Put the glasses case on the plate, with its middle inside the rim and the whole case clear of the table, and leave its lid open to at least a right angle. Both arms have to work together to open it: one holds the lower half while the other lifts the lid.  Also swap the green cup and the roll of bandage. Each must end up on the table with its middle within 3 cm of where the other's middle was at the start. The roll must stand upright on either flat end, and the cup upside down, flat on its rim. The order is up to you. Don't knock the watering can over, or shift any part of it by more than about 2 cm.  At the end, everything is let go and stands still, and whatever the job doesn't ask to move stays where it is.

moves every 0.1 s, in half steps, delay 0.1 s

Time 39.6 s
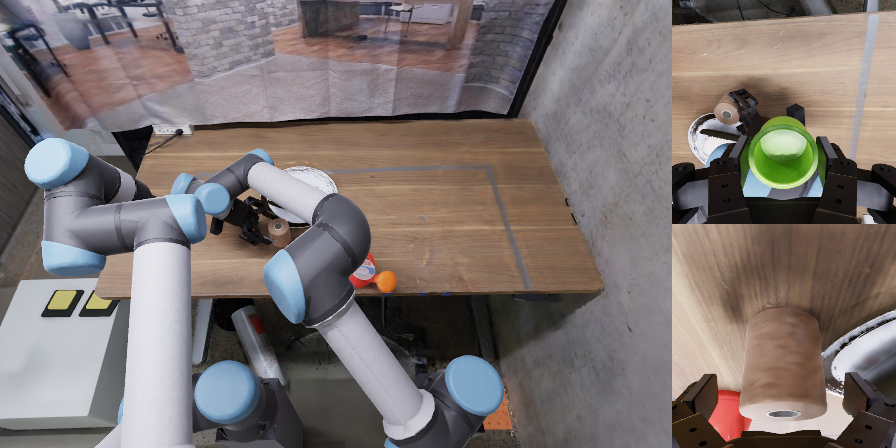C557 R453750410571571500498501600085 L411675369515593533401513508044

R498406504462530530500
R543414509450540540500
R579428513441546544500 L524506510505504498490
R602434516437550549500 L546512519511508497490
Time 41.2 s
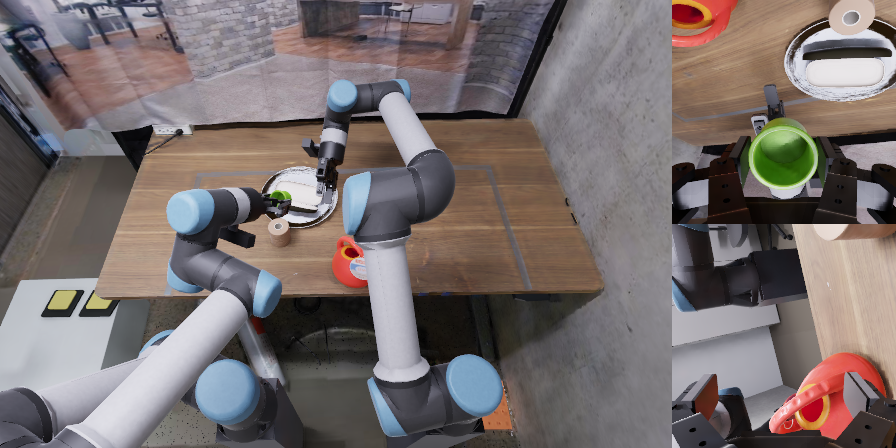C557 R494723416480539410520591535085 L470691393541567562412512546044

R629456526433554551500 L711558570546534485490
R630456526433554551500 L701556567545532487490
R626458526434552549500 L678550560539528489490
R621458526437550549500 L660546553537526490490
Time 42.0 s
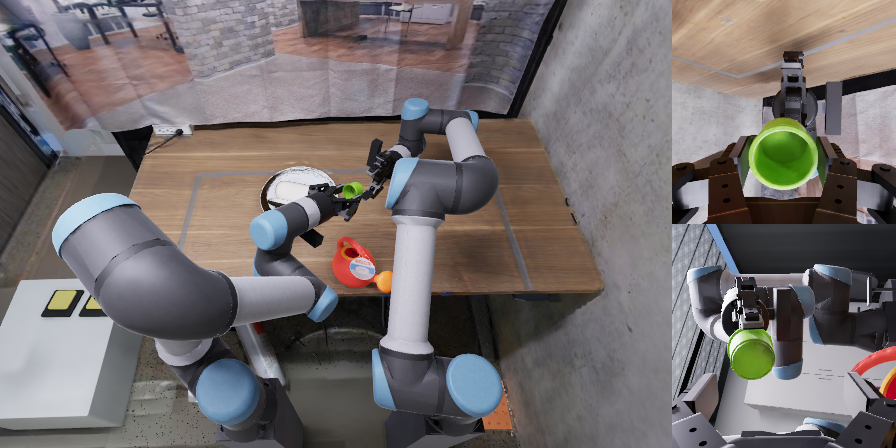C557 R522713421441476423485597482085 L512703408562540567426502567044

R544484511478518516500 L525504508505504498490
R528490507486512509500 L513500505
R516494504493508505500 L508498502
R510496503 L505498503
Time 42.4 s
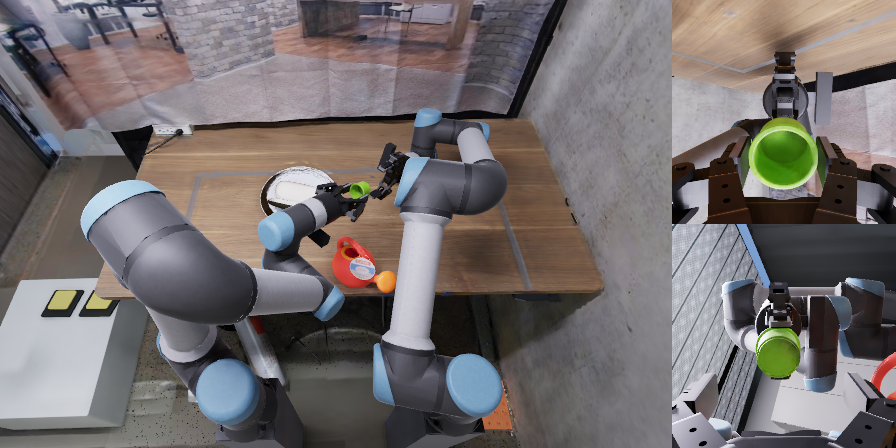C557 R528711422437464431476593474085 L516704409564538567427500569044

R505498503 L504498502
R504498502
hold
hold
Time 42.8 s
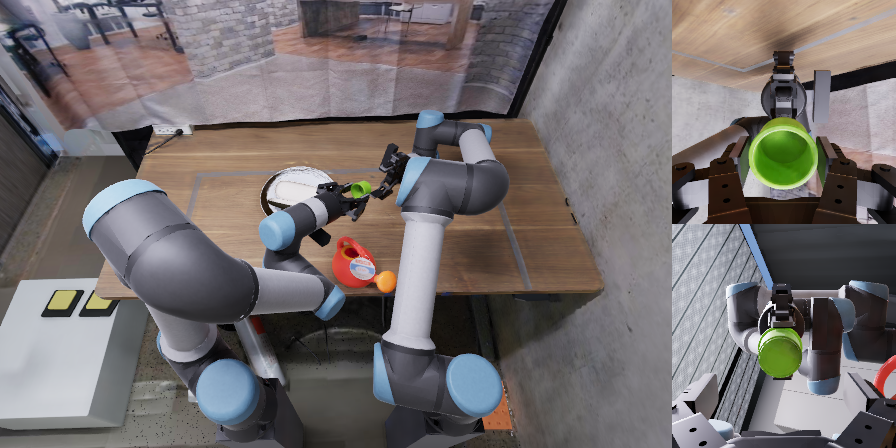C557 R529711423436463433474593473085 L516704410564538567428500569044

hold
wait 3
R489494490500498500480
R481488479500498500480
R465478464500498500480
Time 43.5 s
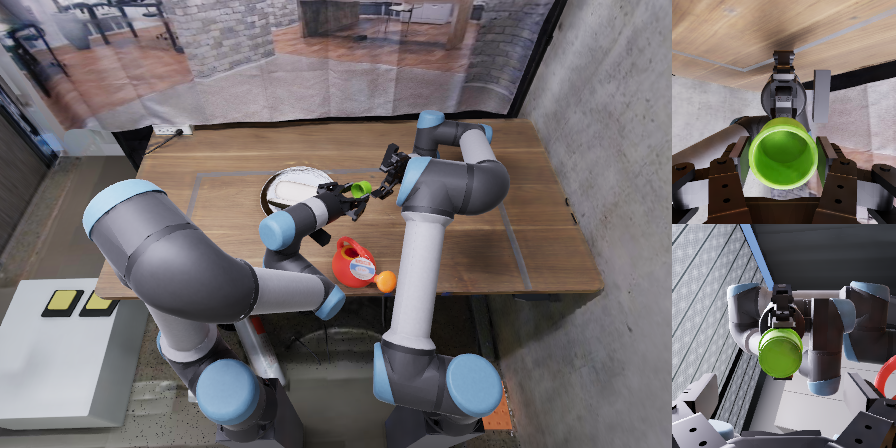C557 R529711423436462433474593472085 L517704410564537567428500569044

R452470449
R447466446503500499494
R448466444
R455470452
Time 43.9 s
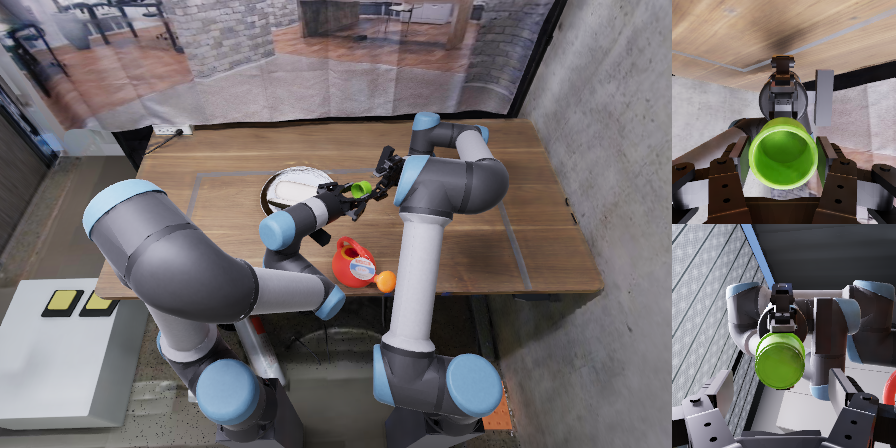C557 R524708418436462433474592472065 L517704410564538567428500569044

R460474459
R473480470
R481486481
R489490487
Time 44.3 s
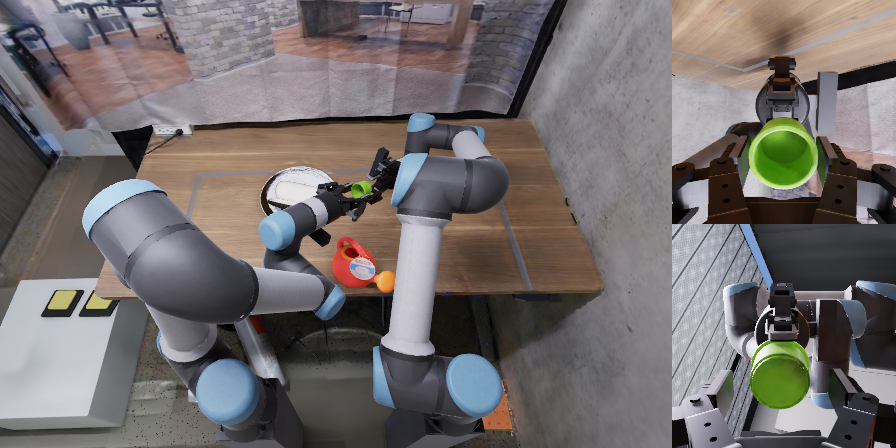C557 R520706413436462433474593472065 L517704410564538567428500569044

R492492494
R494494495
R495494497
R495496497
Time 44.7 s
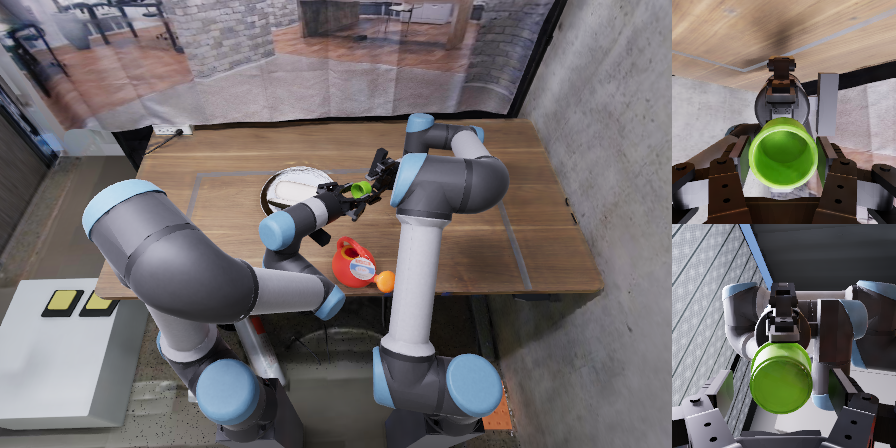C557 R519705412436462433474593473065 L516704410564538567428500569044

R496498498
hold
hold
hold
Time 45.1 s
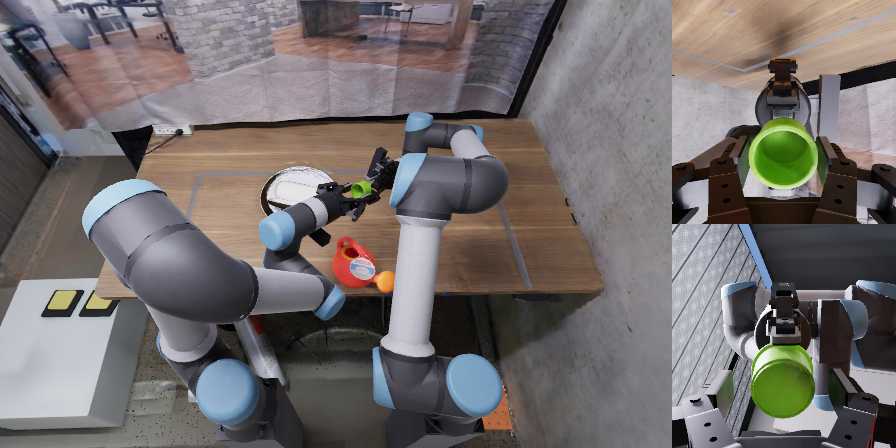C557 R518705412436463433474593473065 L516704410564538567428500569044

R502500501498500499460
R502500501498500499460
R502500501498500499460
hold
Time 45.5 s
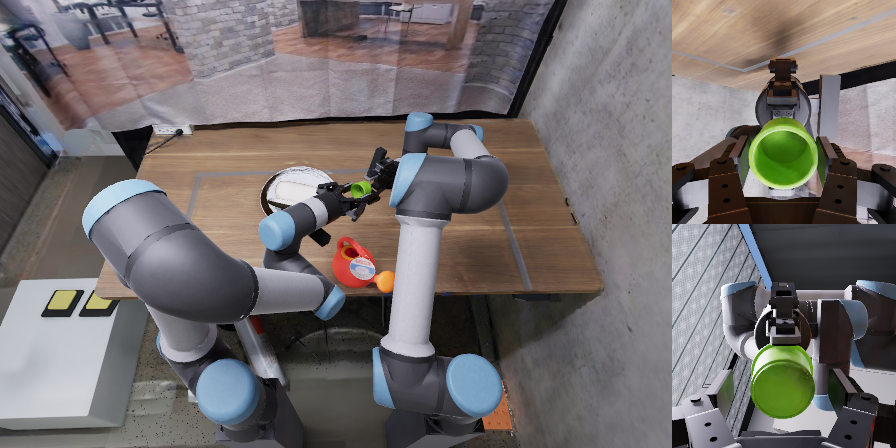C557 R518705412436463433475593473058 L516704410564538567428500569044

R502500501500500500460
R502500501499500502461
R500500500499500502461
R500500500499500502461
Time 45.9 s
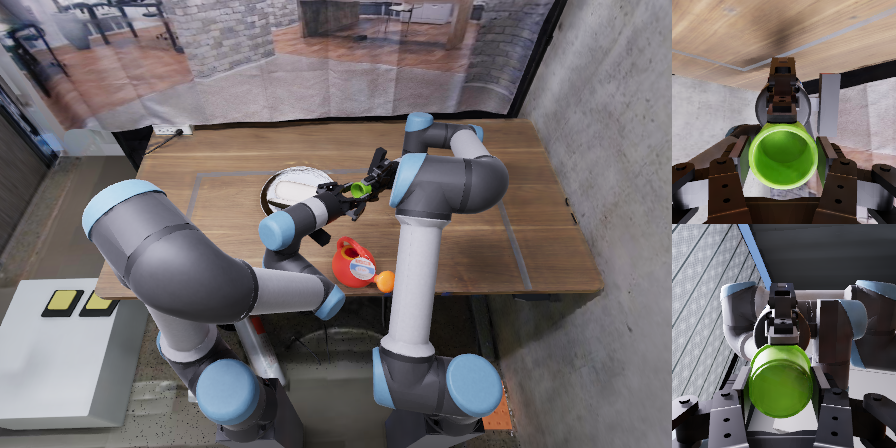C557 R518705412436463433475593473038 L516703410564537567428500569044

hold
hold
hold
hold
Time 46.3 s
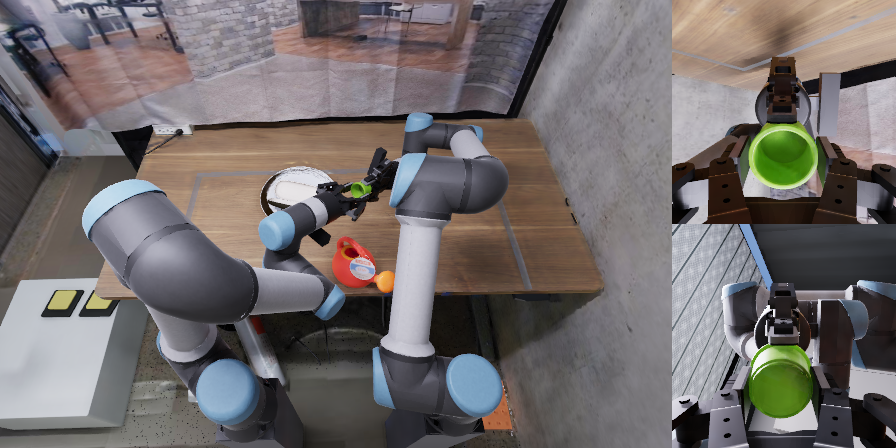C557 R518705412436462433474593473038 L516703410564537567428500569044

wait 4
R502500501 L501502498500500500531
L501502498500500500531
L501502498500500500531
L500502500499500502531
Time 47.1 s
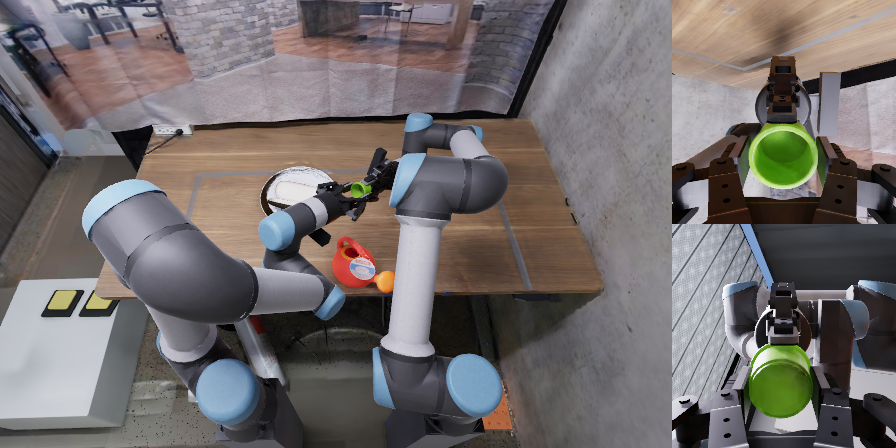C557 R518705412436462433474593473038 L516703410564537567428500569045

L500502500499500502529
L501502498500500500514
R518512509505500494490 L488492485
R535522520510500489490 L473482470
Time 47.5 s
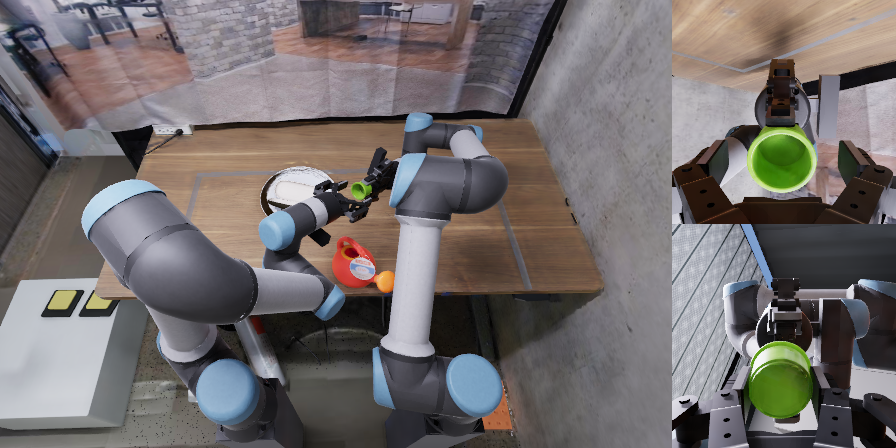C557 R519704412436462433474593473038 L516704410564538567428500569075

R557536520524500476490 L445464454
R575546520536500465490 L419446443
R592556514549500453490 L391424446
R605560509558500444490 L368406455
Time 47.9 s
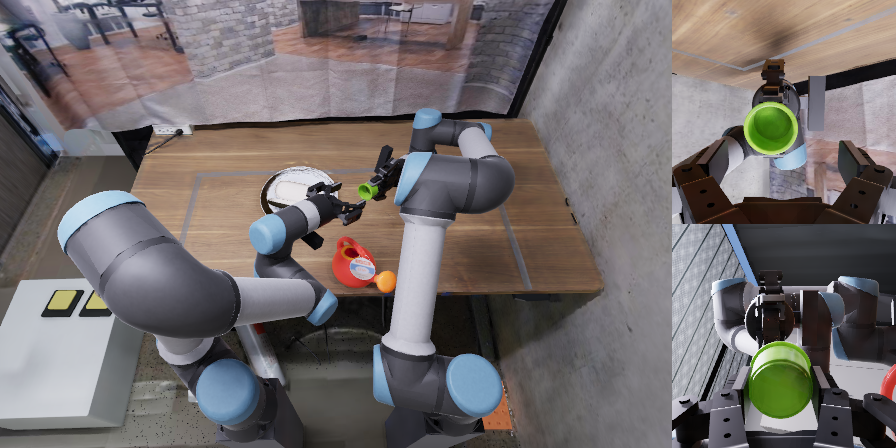C557 R524708414434473430482596480038 L511700405564537567427500569075

R615564503565502439490 L362398472
R619566500567502435490 L362396485
R623566498570502435490 L376404497
R623566496570502435490 L390412504
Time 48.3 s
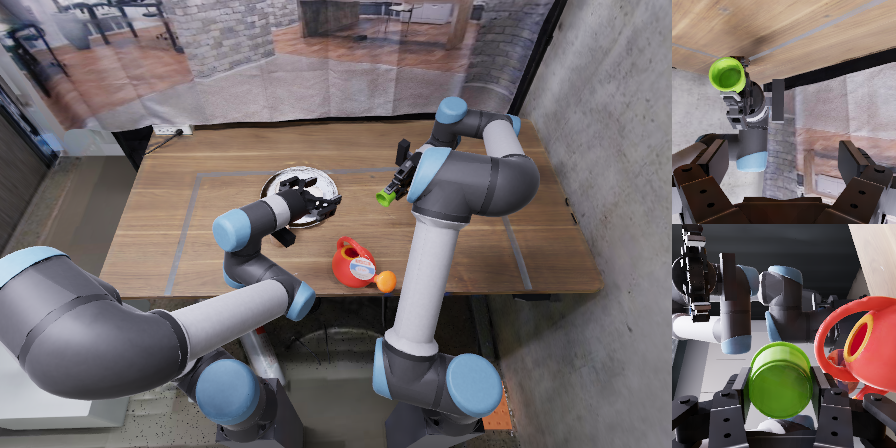C557 R538716414432508427505600506038 L495689401564538567427500569075

R623566496570502435490 L411426506
R626566495570502435490 L428438508
R626566495570502435490 L452456507
R626564495570502433490 L470470505
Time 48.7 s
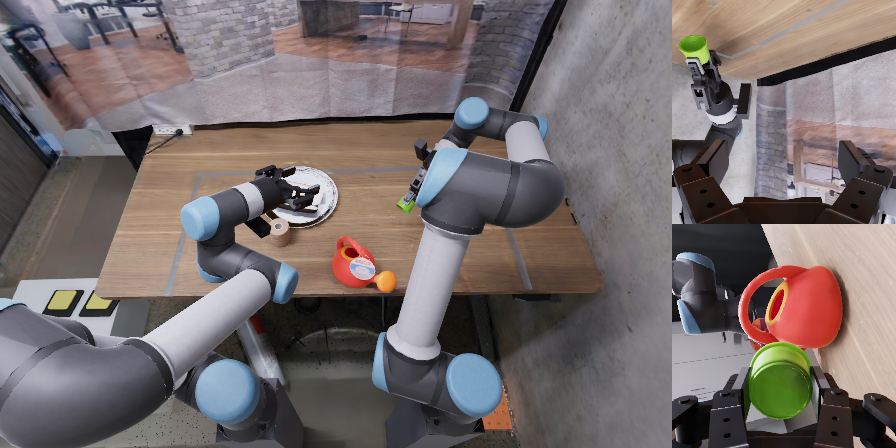C557 R553725414439546435531589533038 L483680402564538567427500569075

R626564495570502433490 L483480503
R626564495570502433490 L492486503
R625566497570502433490 L497492501
R623568496570502435490 L500496500
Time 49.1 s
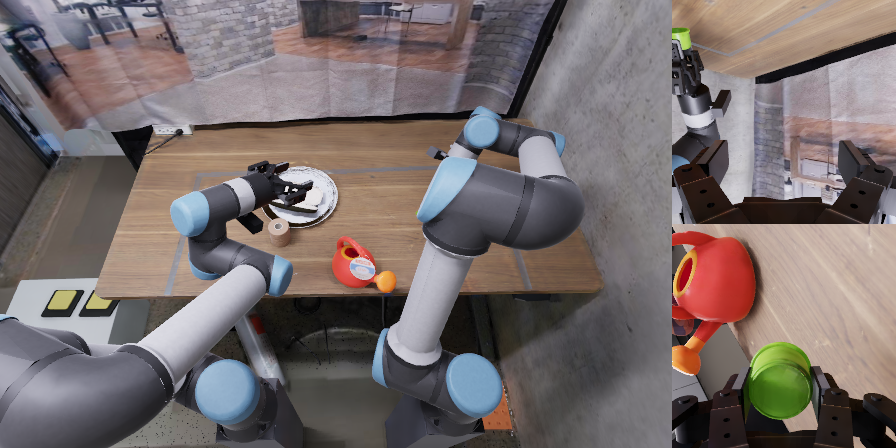C557 R568733413456577454553564556038 L480678402564537567428500569075

R616572497570502435490
R610576496567500435490
R594582497561500442490
R581586495554500447490
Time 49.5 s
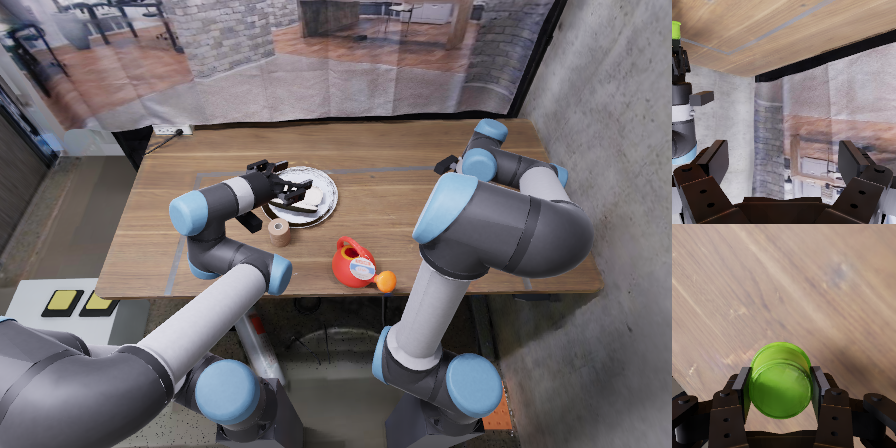C557 R581741413477594476565533568038 L480677402564537567428500569075

R559584494540502462490
R541580494526502475490
R522570496516500486490 L502504501
R512562495508500493490
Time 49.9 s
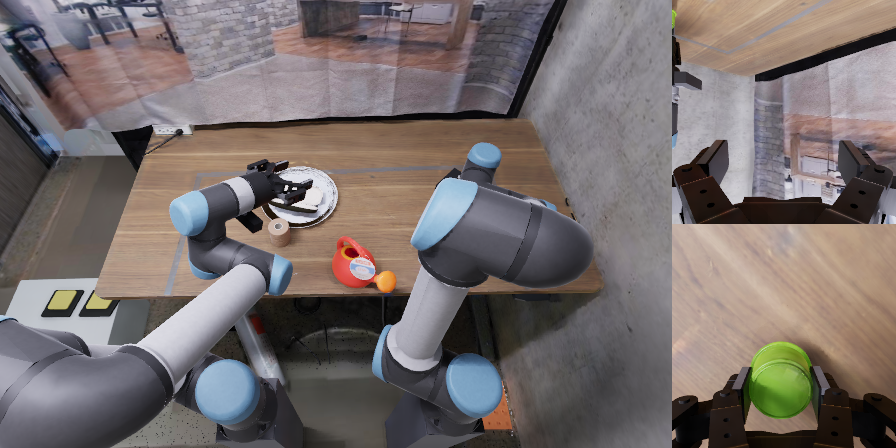C557 R590752413498600497569503572038 L480677402564537567428500569075

R505546496
R500530496
R500518496
R499510497
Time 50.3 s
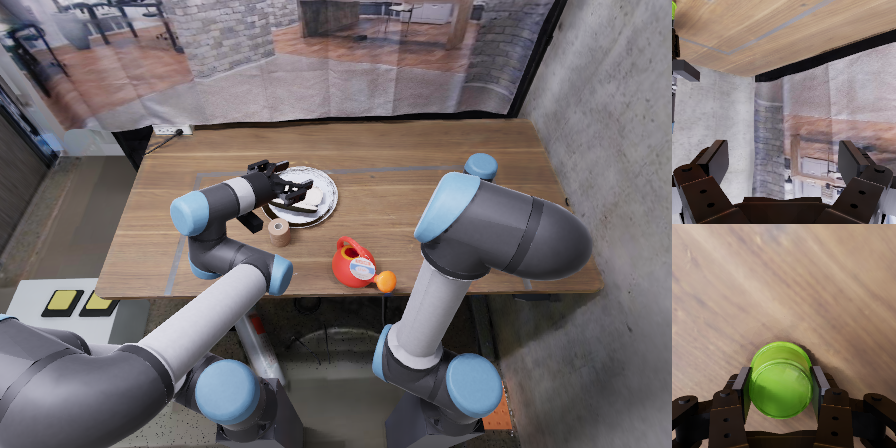C557 R592758413500600500569500572038 L480677402564537567428500569075

R499506497
R499504497
R497504496
hold
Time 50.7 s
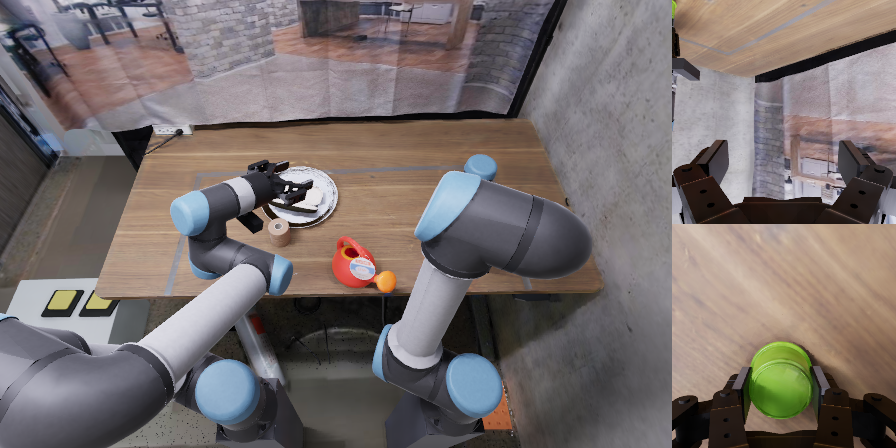C557 R592759413500600500569500572038 L480677402564537567428500569075

hold
hold
hold
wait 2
R502498501500500500536
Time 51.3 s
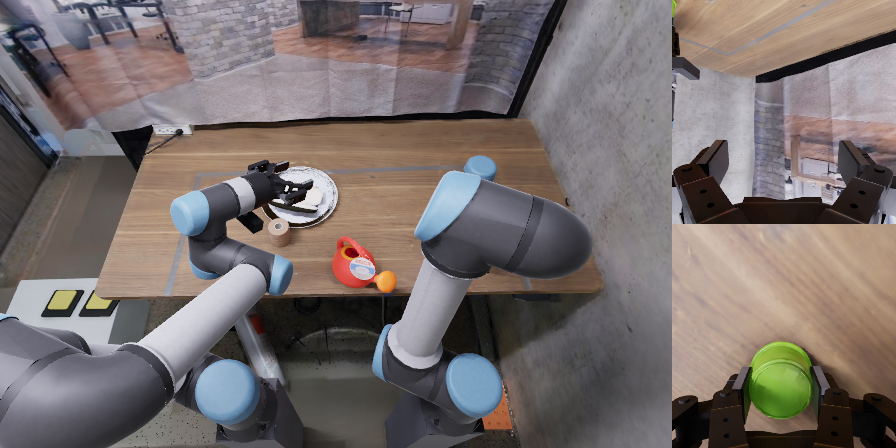C557 R591759412500600500569500572038 L480677402564537567428500569075

R502498501500500500536
R502498501500500500536
R502498501500500500536
R501498503500500500530
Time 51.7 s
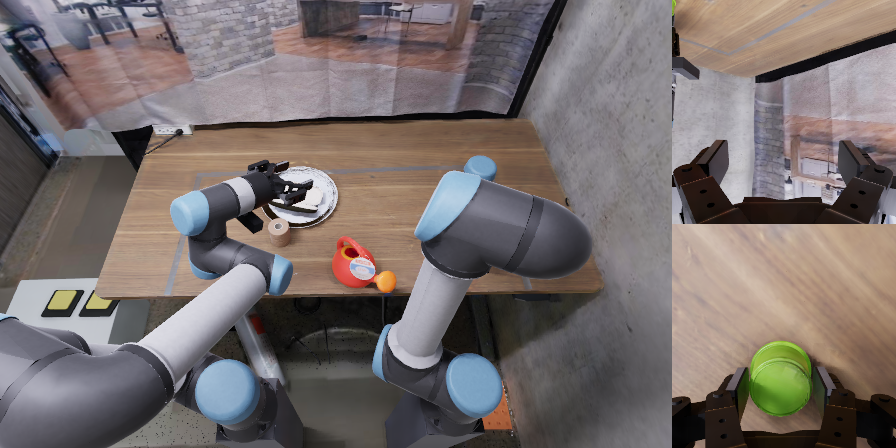C557 R591759412500600500569500573052 L480677402564537567428500569075

R501498503500500500515
R501476503
R499454502
R500418500
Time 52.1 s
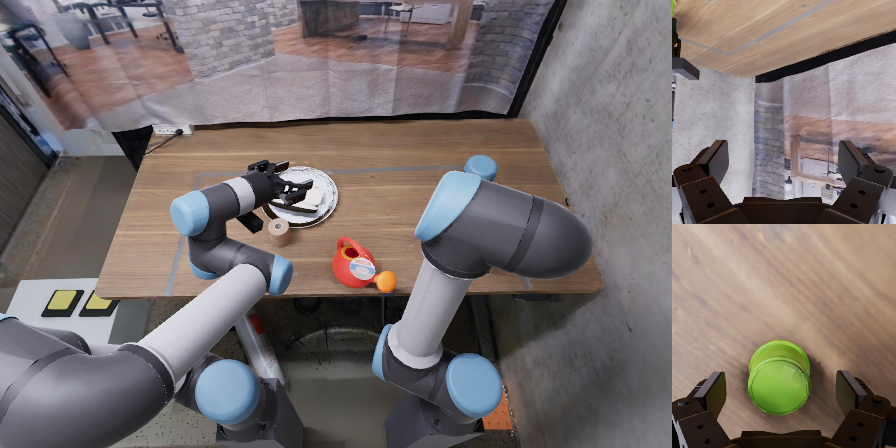C557 R591759412500600499569500573074 L480677402564537567428500569075

R500390500
R500378500
R500376500
R500392500
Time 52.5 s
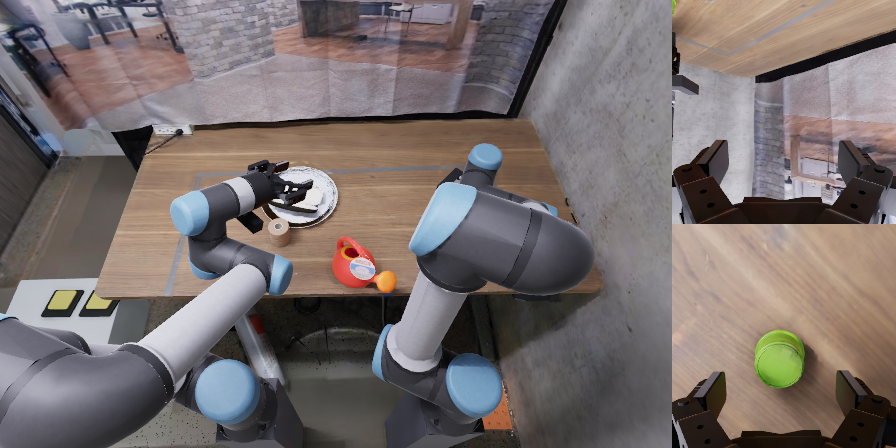C557 R591748412500600499569501573074 L480677402564537567428500569075

R500408500
R500436500
R500458500
R500476500
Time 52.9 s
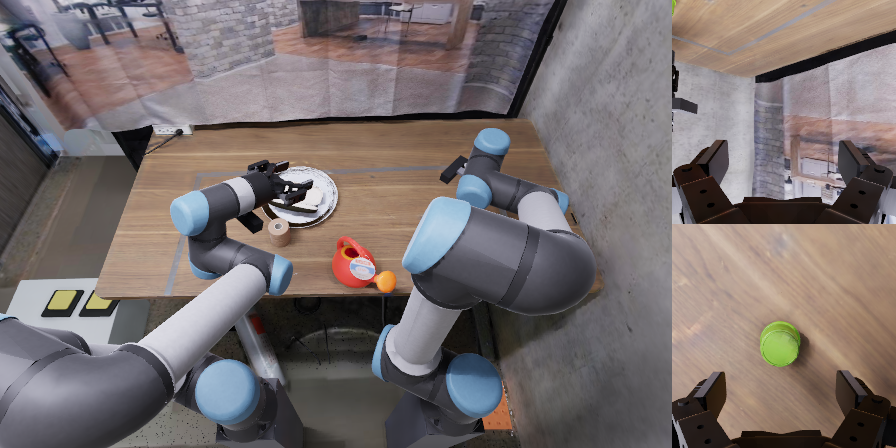C557 R591737412500600499569501573074 L480677402564537567428500569075

R500488500
R500494500
hold
hold
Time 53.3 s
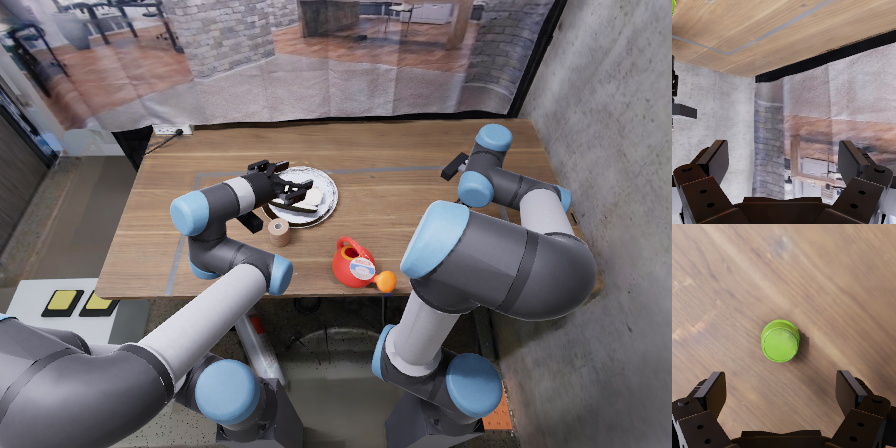C557 R591734412500600499569500573074 L480677402564537567428500569075

hold
R500504500
R500504500
R500504500
R498504499
R498504499
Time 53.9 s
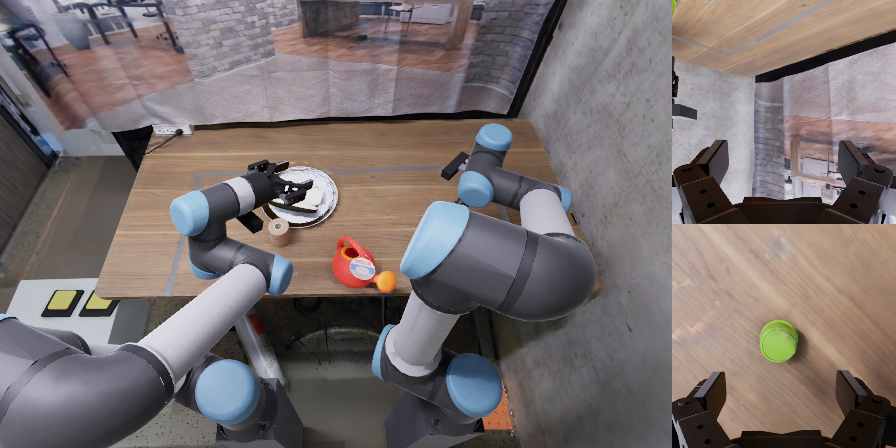C557 R591734413500600500569500573074 L480677402564537567428500569075

R498504499
R498504499
hold
hold
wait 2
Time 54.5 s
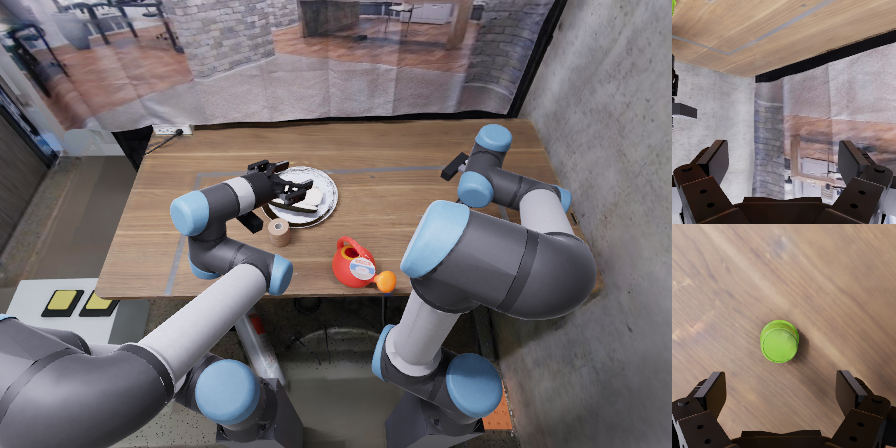C557 R591734412500600500569500573074 L480677402564537567428500569075

hold
hold
hold
hold
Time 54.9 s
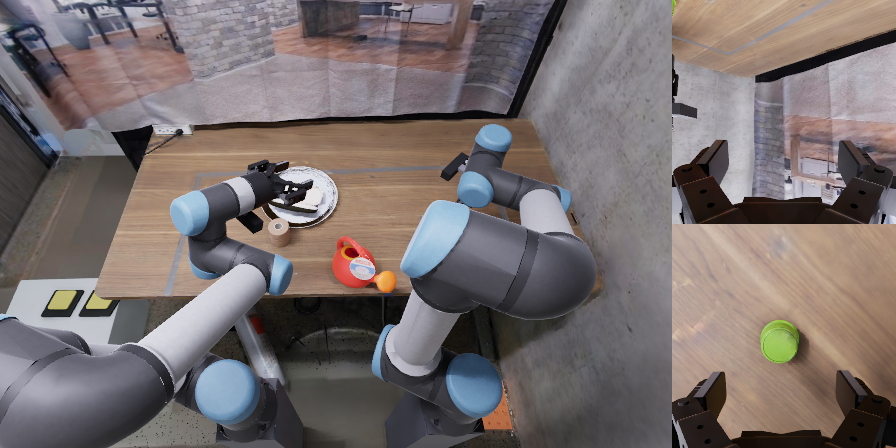C557 R591734412500600500569500572074 L480677402564537567428500569075

hold
hold
hold
hold
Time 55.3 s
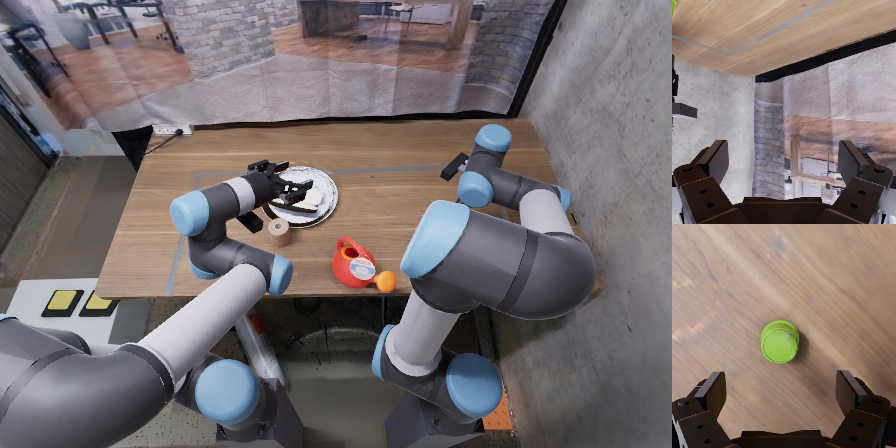C557 R591734412500600500569500573074 L480677402564537567428500569075

hold
hold
hold
hold
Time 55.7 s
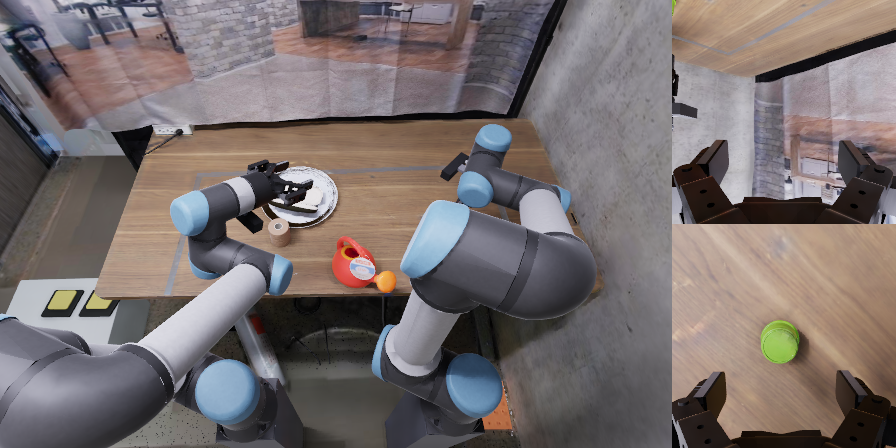C557 R591734412500600500569500573074 L480677402564537567428500569075

done
